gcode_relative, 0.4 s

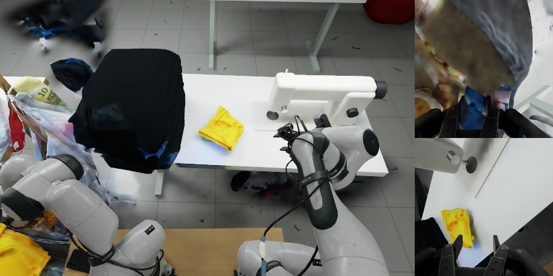R 400 -272 912, 48 38 -79, -62 -48 -62, 55. L 299 813 480, 31 -6 -95, 85 -42 30, 37. Camera -107 -7 1707, 55 1 -84, 2 -100 1

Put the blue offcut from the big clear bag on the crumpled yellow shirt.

T1 G91 G1 X0.0 Y0.0 Z0.0 A0.0 B0.0 C0.0 S55.3
T2 G91 G1 X-1.7 Y0.4 Z7.6 A0.0 B-0.8 C0.0 S21.9
